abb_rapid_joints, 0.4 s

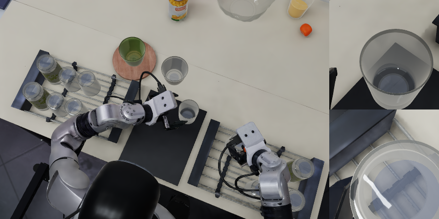R joints -32 -79 10 -20 52 59 41, 288 -185 121, 39 48 -79, 78 -63 0, 53. L joints -43 38 -25 -26 -61 62 8, 319 0 112, 55 -67 -51, -77 -63 -1, 77. Camera 41 -69 1020, 27 11 -95, 38 -93 0
T_ROB_R: MoveAbsJ [-32.1,-79.1,10.4,-20.3,51.6,59.4,41.2], vmax, fine, tool0;
T_ROB_R: g_MoveTo 53.4;
T_ROB_L: MoveAbsJ [-42.8,38.2,-24.5,-25.6,-61.4,61.8,7.6], vmax, fine, tool0;
T_ROB_L: g_MoveTo 77.2;

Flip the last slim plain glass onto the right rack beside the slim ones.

T_ROB_R: MoveAbsJ [-27.9,-77.5,11.5,-18.9,48.7,54.7,40.7], vmax, fine, tool0;
T_ROB_R: g_MoveTo 13.0;
T_ROB_L: MoveAbsJ [-43.4,34.3,-30.7,-18.3,-53.3,55.3,4.0], vmax, fine, tool0;
T_ROB_L: g_MoveTo 76.9;
